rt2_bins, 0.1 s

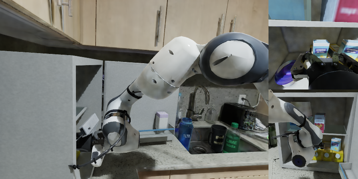R 754 271 149, 79 60 -14, 61 -79 1, 73. Camera 164 495 489, 63 -76 -17, -76 -65 6

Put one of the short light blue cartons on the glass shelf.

0 128 128 128 128 128 128 159
